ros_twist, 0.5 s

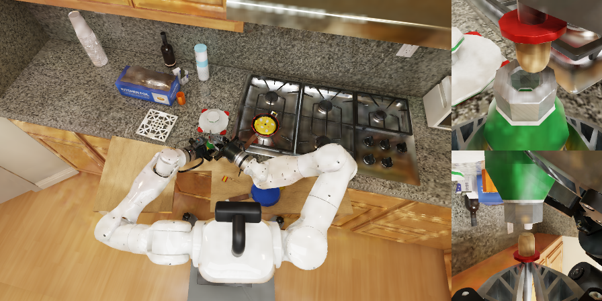R 481 110 129, 65 76 -2, -76 65 1, 8. L 493 117 27, 60 -58 -54, -70 -71 -1, 50. Camera -111 20 1102, 47 3 -88, 3 -100 -1

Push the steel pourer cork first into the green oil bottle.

right_twist: {linear: {x: 0.007, y: 0.002, z: -0.019}, angular: {x: 0.02, y: 0.00, z: 0.00}}
right_gripper: {position: 0.000}
left_twist: {linear: {x: 0.000, y: -0.001, z: 0.000}, angular: {x: 0.00, y: 0.00, z: 0.00}}
left_gripper: {position: 0.040}
